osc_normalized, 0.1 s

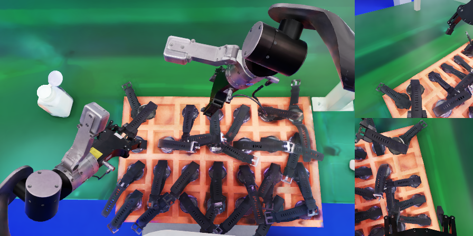R 404 -13 176, 9 35 -93, 97 -25 0, 70. L 332 180 119, 64 -44 -63, -56 -83 0, 20. Camera 132 11 866, 30 7 -95, 2 -100 -6

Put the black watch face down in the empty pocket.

[0.000, -0.005, 0.001, 0.000, 0.000, 0.000, -0.99, 0.010, -0.016, -0.009, 0.005, 0.006, 0.026, 1.00]
